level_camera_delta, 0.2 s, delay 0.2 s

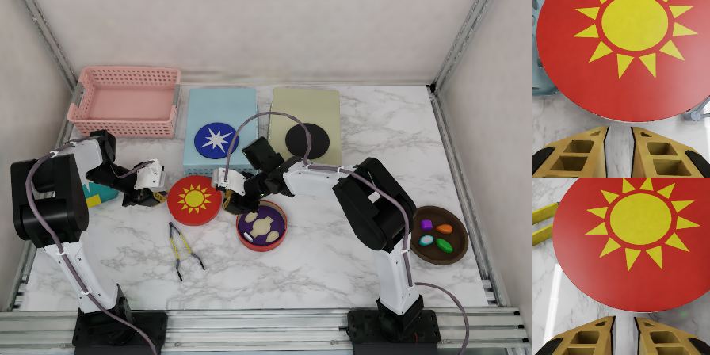R -89 917 465, -71 70 -4, -1 4 100, 13. L -252 917 487, 68 74 3, -1 4 -100, 13. Camera 969, 1 86 51, 100 -1 0

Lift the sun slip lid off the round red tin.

R480510507509497509499 L517523483491502487499
